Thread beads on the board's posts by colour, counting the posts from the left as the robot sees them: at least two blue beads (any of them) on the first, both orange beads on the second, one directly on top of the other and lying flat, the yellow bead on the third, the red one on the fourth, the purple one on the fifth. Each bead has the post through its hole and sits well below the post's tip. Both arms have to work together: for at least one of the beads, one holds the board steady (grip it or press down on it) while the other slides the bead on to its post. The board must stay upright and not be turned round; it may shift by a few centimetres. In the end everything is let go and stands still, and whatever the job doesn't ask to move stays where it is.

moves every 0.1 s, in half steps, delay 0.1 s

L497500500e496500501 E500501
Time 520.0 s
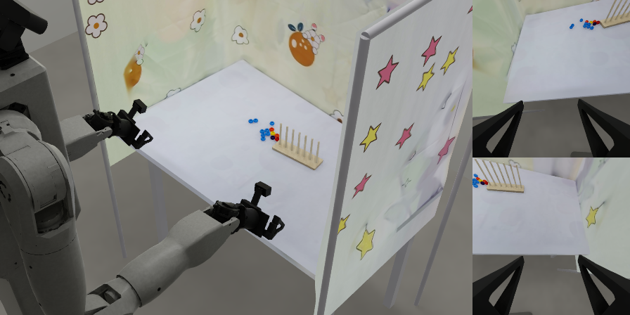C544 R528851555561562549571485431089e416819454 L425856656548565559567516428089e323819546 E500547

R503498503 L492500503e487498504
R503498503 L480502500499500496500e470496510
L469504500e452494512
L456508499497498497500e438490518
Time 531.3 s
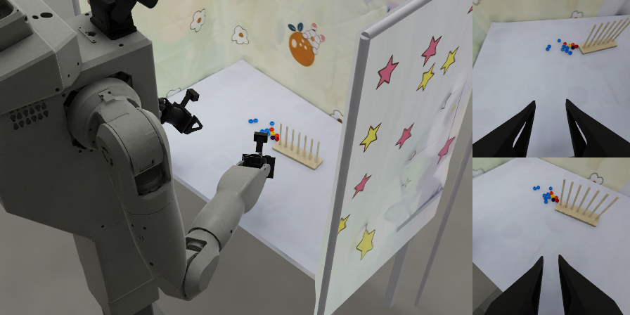C544 R523861622512567573599500484025e466819486 L470858669559567545560501420049e342806597 E500547

B520496495
B520496495
B520496495
B520495495
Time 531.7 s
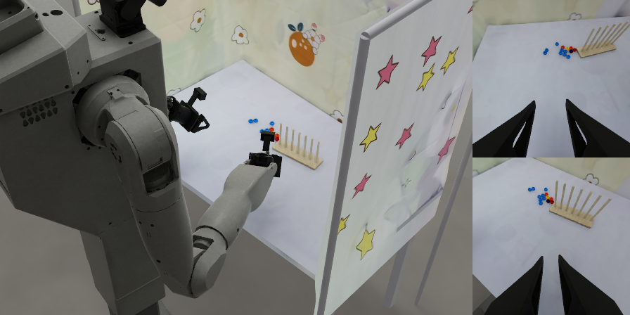C544 R528861623513567573598500482025e470819488 L476858671560567544559501419049e347806600 E500547

B520495495
B520495495
B520495495
B520495495
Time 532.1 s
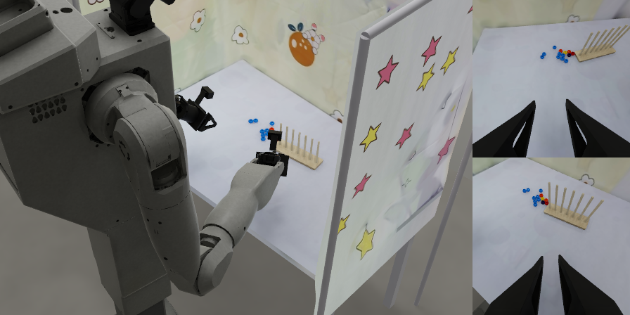C544 R534861624514567573598500481025e474819489 L482858673560567543558501418049e352806603 E500547

B520495496
B520495496
B520495495
B520496495
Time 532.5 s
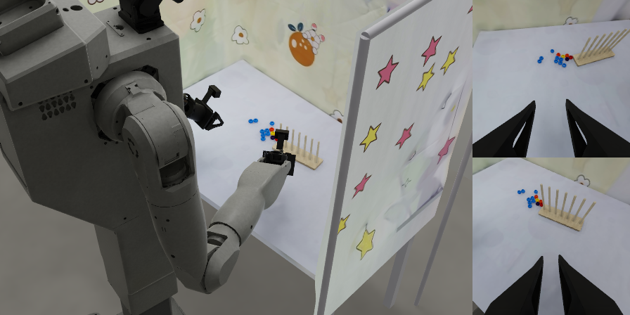C544 R539861625514567573598500480025e479819491 L488858674561567543557501418049e357806606 E500547

B520496495
B520496495
B520495495
B520495495
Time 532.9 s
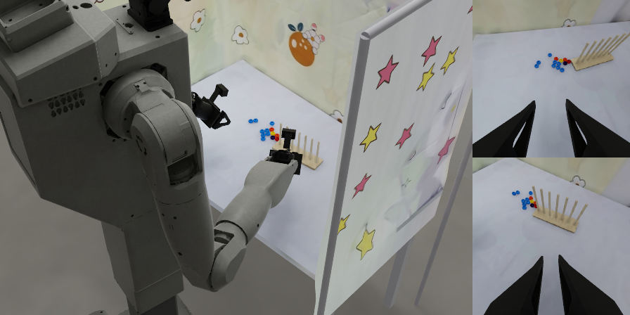C544 R544861626515567573598500479025e482819492 L494858676561567542556501417049e362806609 E500547

B520495495
B520495495
B520495495
B520495495
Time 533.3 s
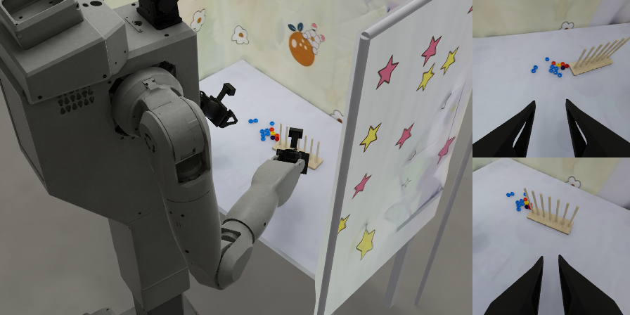C544 R550861627516567573598500478025e487819494 L500858677562567541555501417049e368806611 E500547

B520495495
B520495495
B520496495
B520496495
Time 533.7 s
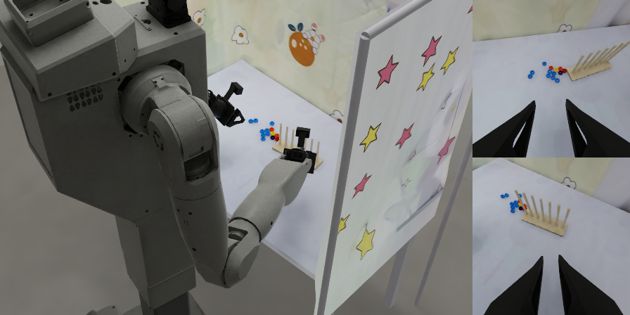C544 R556861627517567572597500477025e491819495 L507858678562567541554501416049e374806614 E500547

B519496495
B519495495
B520495495
B520495495
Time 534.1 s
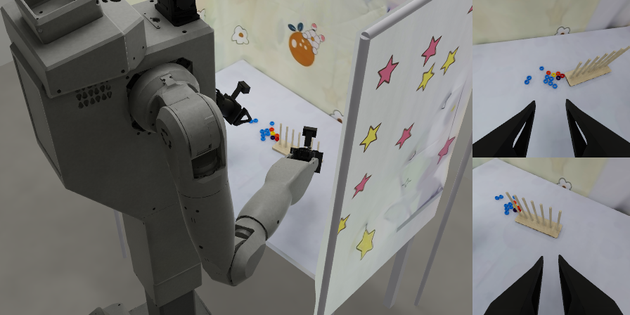C544 R561861628518567572597500476025e495819497 L512858679563567540553501415049e378806617 E500547

B520495495
B520495495
B520495496
B515496497
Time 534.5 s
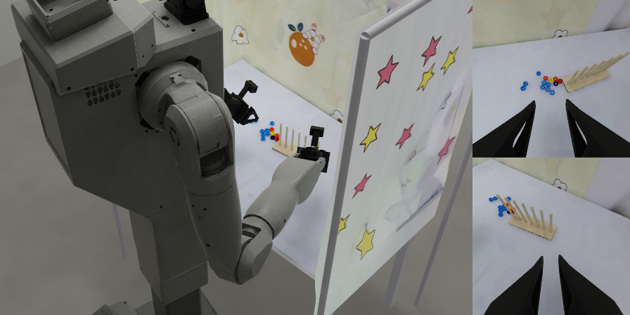C544 R567861629518567572597500475025e499819498 L518858680563567539552501415049e384806619 E500547

B510497498
B506498499
hold
hold
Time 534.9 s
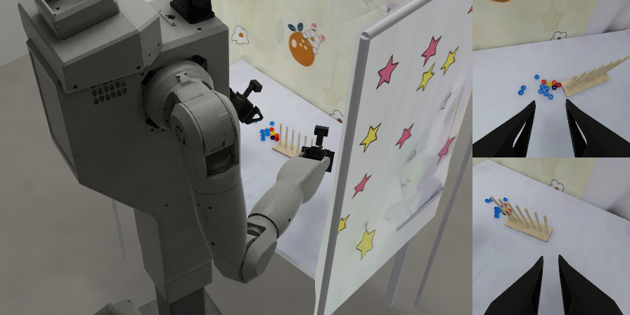C544 R570861629519567572597500475025e501819499 L521858681563567539552501415049e387806621 E500547

hold
hold
R505522519500492500500 L499524516500504500474
R509544539500482500500 L496546533500506500474
R517556548498478499500 L491556544501510503485
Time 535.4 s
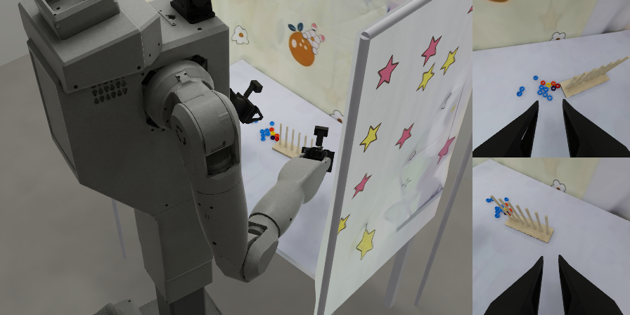C544 R569864631515566573598501479025e503818500 L522861682565567537550499414030e387806622 E500547

R526550549498478499500 L491550544501514503500
R521544546498480499500 L496538540502514501500
R520538543499482497500 L498544541503512502500
R511534540499484497500 L501546533502514501500
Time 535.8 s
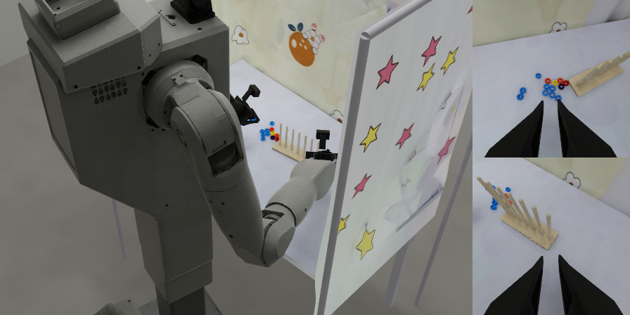C544 R572874640504567574600501493025e514816509 L521870689567567531543499410022e389804630 E500547

R506532532500486500500 L500544526502512501500
R506516520500492500500 L500522523502506501500
R506504509 L500520514
L503522507500504500500
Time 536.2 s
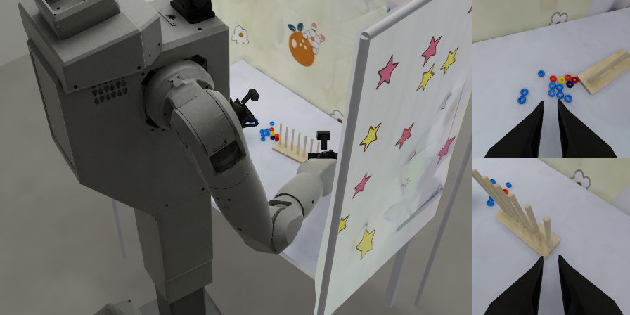C544 R574879645499567574600500501025e519813516 L521878693569567527537500407022e391803634 E500547

L505524503
R496500502 L501522506
L504516505
L504512500500502500500
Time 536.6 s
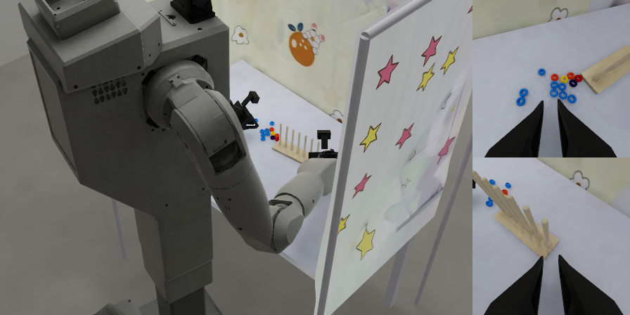C544 R574879645499567574600500501025e519813516 L521882695569567526536500407022e393803635 E500547

L507512497500502500507
L508514495500502500507
L508514495500500500505
L508510495
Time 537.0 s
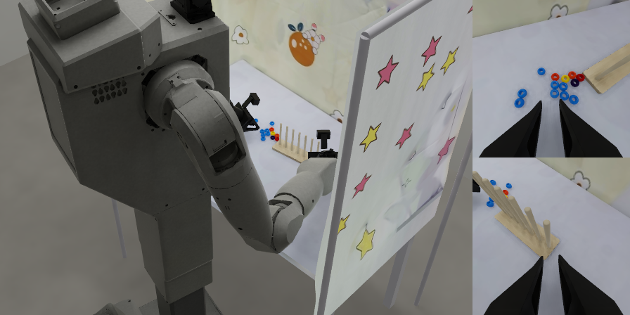C544 R573879646499567574600500501025e519813516 L521884695569567526535501406028e395804635 E500547

L505504496
L502502497
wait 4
R500508512 L501510498
R500516523 L504518498
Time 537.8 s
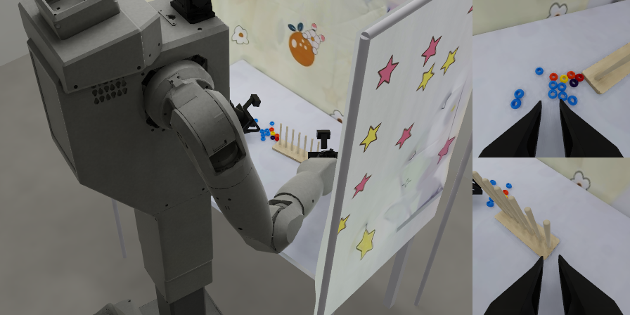C544 R573879646499567574600500501025e519813516 L522885694569567526535500406029e396804635 E500547

R500512523 L501518498
R501506524 L502514497
R505508519 L501512498
R506512518 L500514500
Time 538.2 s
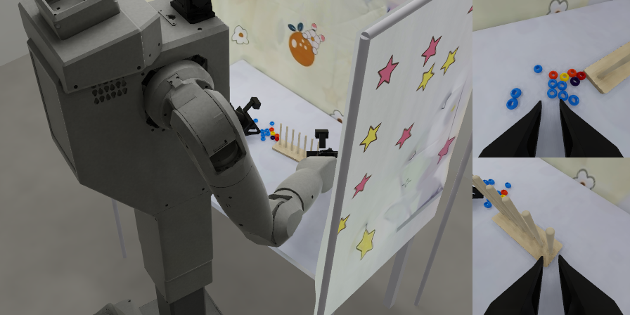C544 R573882650498567574600501502025e519812521 L522888694569567526535500406029e397805634 E500547

R502506515 L500510500
R500506514 L501506498
R503506514
R504508512
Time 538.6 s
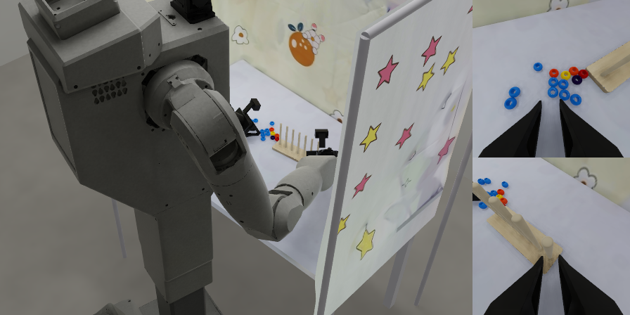C544 R573884652498567574600501502025e520811524 L522889694569567526535500406029e398806634 E500547

R502508513
R503506511
R503502507
R503500502
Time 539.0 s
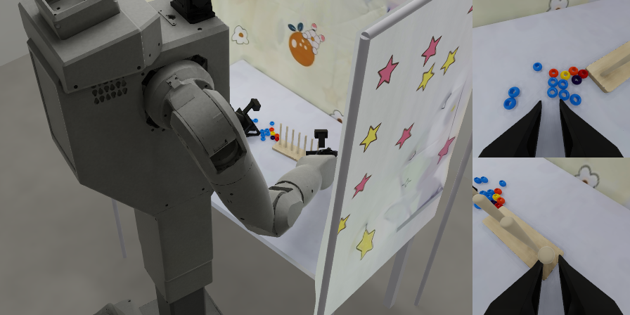C544 R573885654498567574600501502025e520811527 L522889694569567526535500406029e398806634 E500547

hold
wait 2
L508500503
L513500506
L519498507
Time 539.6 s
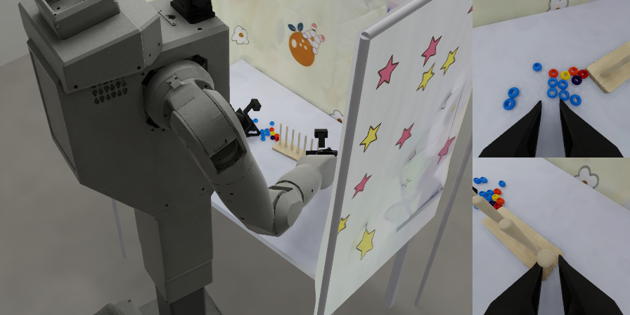C544 R573885654498567574600501502025e520810527 L523889694569567526535500406029e398806634 E500547

L519498507
L517500506
L517500506
R500500500500502500481 L510500504500500500487
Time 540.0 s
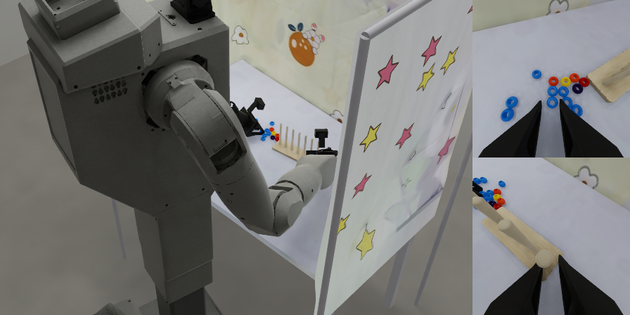C544 R573885654499567574600500502025e520810527 L526889696569567526535500406029e401806635 E500547

R500500500500502500481 L503500502500500500487
R497502501499500502491 L497502501500500500493
L497502501
hold
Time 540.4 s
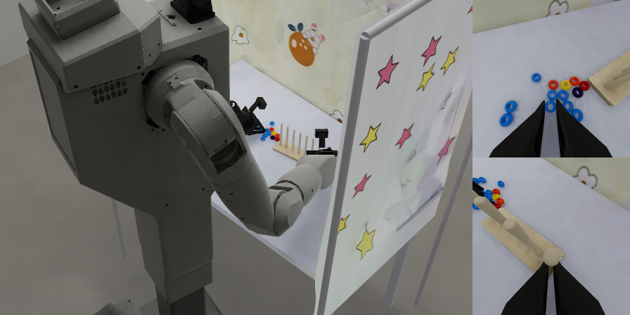C544 R573885654499567574600500501007e520810527 L528889696570567526535500406018e402807635 E500547

L497504501
R500500496 L496478495
R505502491 L492456490500498500500
R508506486 L499434476502486497500
R508506486 L496434472503472495500
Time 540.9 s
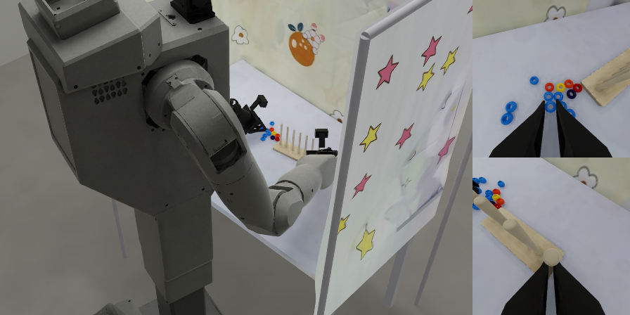C544 R573885654499567574600500501007e520810527 L528883695569567528537501407018e401807634 E500547

R507506488 L502462466500480496500
R506504490 L513468445496482495500
R504502493 L511456452500472496500
R504502493 L508460465501480494500
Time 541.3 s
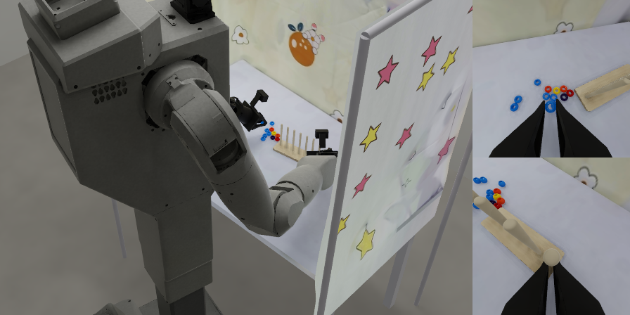C544 R573885654498567575600500502007e520810527 L528874691564564542552503415018e398809625 E500547

R506504494 L518462452498482492500
R506504494 L512458458500474496500
R504502493e511498490 L509466466500478496500
R503502495e511498490 L526464450498482492500
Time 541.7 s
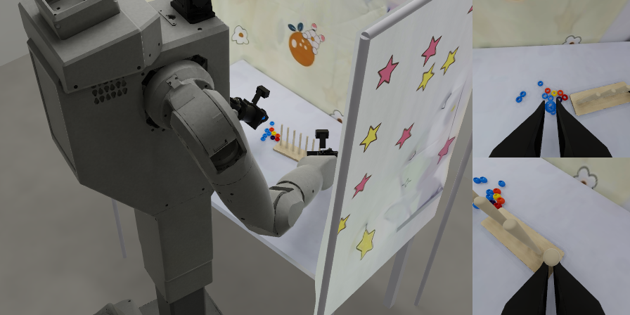C544 R574885653498566575600501502007e521810527 L530865685558561554566503425018e400813613 E500547

R506504494 L520462460501476494500
L513468468500478496500
L527474465499490494500
L526482474
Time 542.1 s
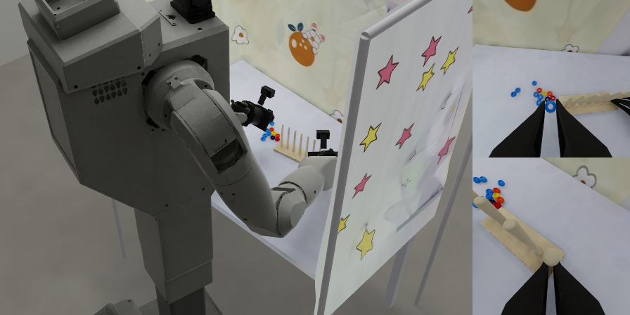C544 R574885653498567575600500502007e522810526 L534859678553559561575500434018e405816602 E500547

L522482483500496500500
L519484488
L521490492
L520498498
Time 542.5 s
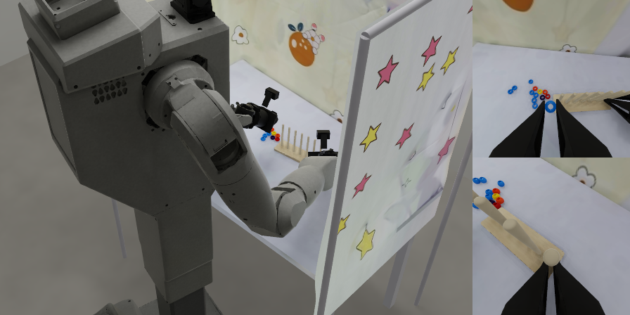C544 R574885653498566575600501502007e522810526 L536858674551560562577500436018e408817599 E500547

L517502503
L514506504
L515504502
L515504502
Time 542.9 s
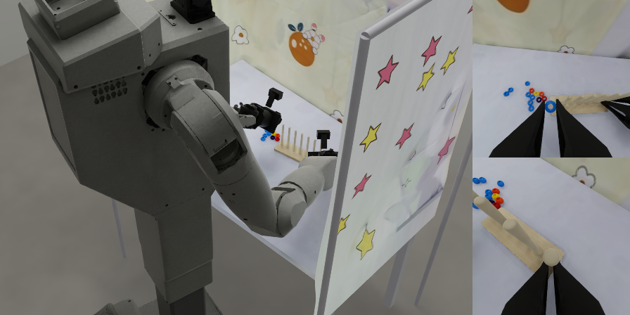C544 R574885653498566575600501501007e522810526 L539859674551560562577500436018e411818599 E500547

L511500502
L506498501
hold
hold
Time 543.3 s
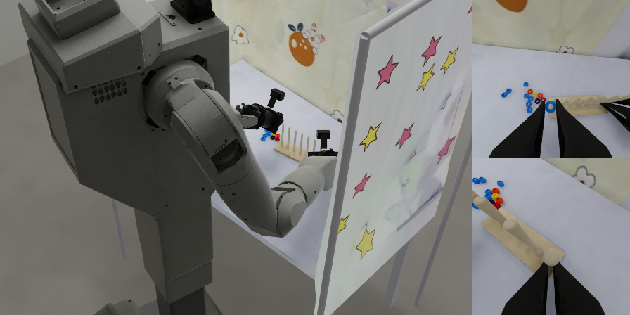C544 R574885653498566575600501501007e522810526 L541859674551559562577500436018e413818600 E500547

L506502501
L513504501
L515506502
L517504503
L515504502
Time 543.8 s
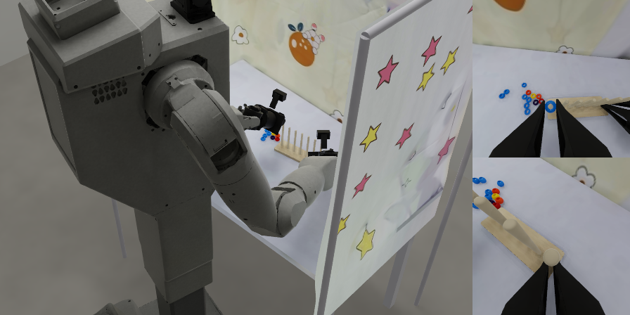C544 R574885653498566575600501501007e522810526 L543860675551559562577500436018e414818600 E500547

L512504503
L507502500
hold
hold
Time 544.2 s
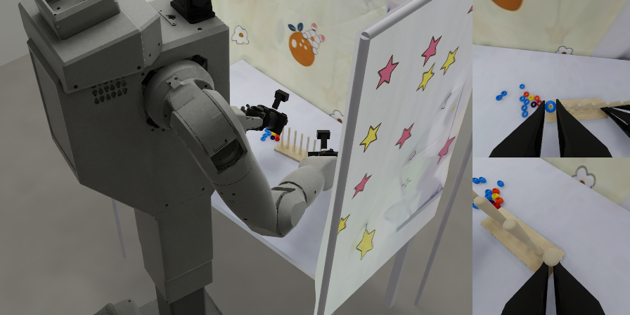C544 R574885653498566575600501501007e522810526 L544861675551559562577500436018e416818600 E500547

hold
L500506500
L500512500
L500526500
L502534501
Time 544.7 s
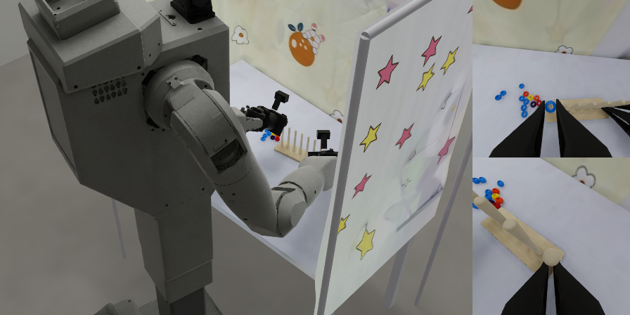C544 R574885653498566575600501501007e522810526 L544863675551559562577500436018e417818600 E500547

L500554500
L501562498
L499544497
L500536500
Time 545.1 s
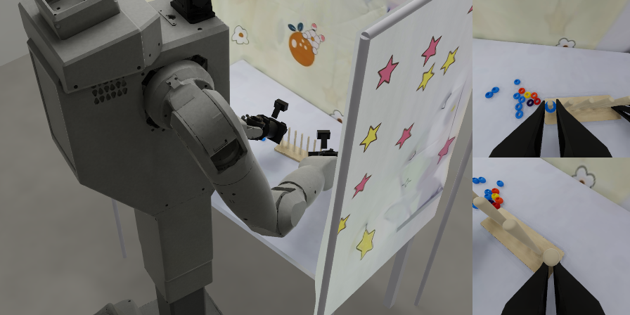C544 R575885653499566575600501501007e522810526 L544872675551559562577500436018e418819601 E500547

L502536501
L502540501
L500530500
L500522500
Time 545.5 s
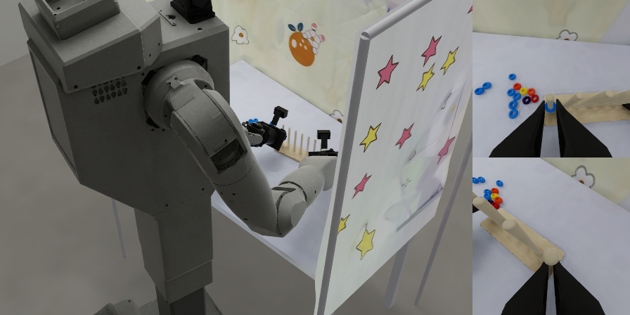C544 R575885653499567575600500501007e522810526 L544879675551559562577500436018e419819601 E500547

L500520500
L500518500
L502516501
L502516501
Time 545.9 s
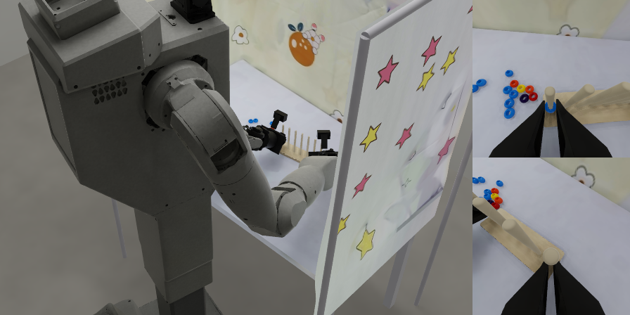C544 R575885653499567575600500501007e522810526 L544883675551559562577500436018e420819601 E500547

L502512501
L498506503500500500506
L494500506500500500506
L494498506500500500505
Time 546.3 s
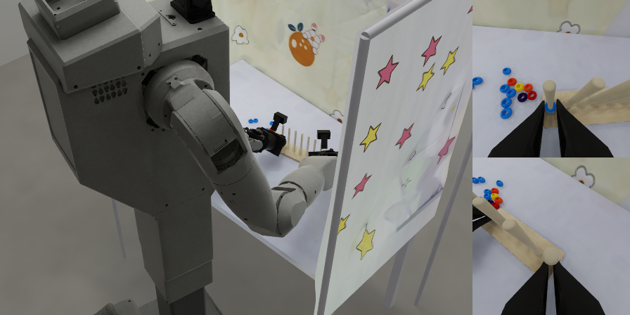C544 R575885653499567575600500501007e522810526 L544885675551559562577500436021e421819601 E500547

L495500504
L496500502
L496500502
L496500502
L495502504
L498500503
L483492485
L468484468
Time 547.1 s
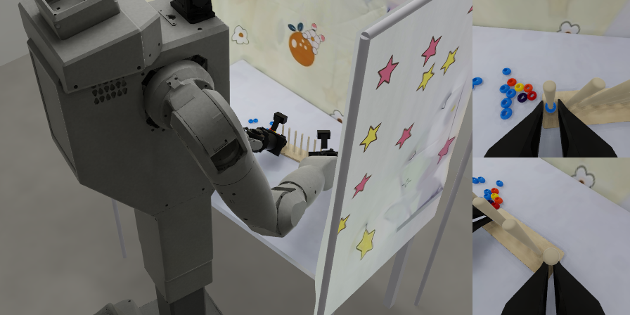C544 R575885653499567575600500501007e522810526 L544884675552559562577500436023e420819601 E500547

L454480479500508500500
L445486501500514504500
L452486532500524507500
L461486548500530507500
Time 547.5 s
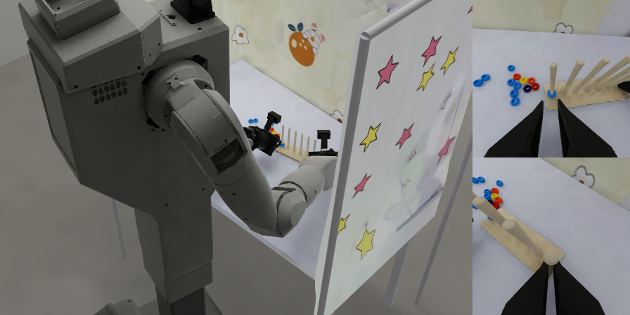C544 R575885653499567575600500501007e522810526 L538881671556560557571500430023e411817602 E500547

L470488552500534504500
L474488554500534504500
L474492550499536506500
L475494552500536507500
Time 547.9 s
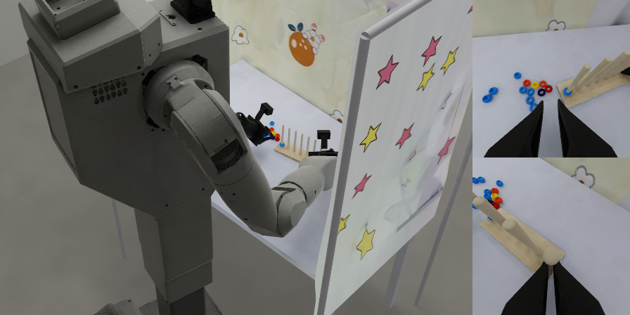C544 R575885653499567575600500501007e522810526 L532879679566563541552500415023e401812618 E500547

L480494556501534506500
L481498557501534506500
L482502555501534506500
L484502556501532506500
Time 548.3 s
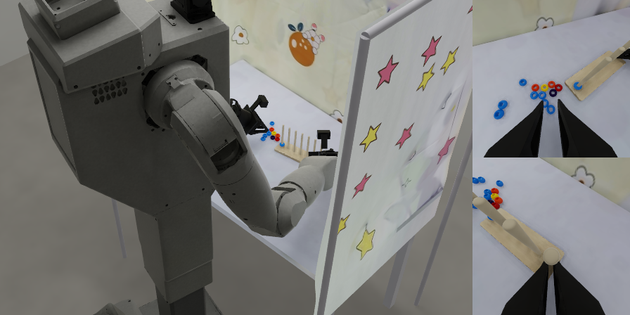C544 R575885653499567575600500501007e522810526 L529879686572566521529499404023e396805634 E500547

L489498545502518504500
L495504535502508501500
L500514519500506500500
L499522509
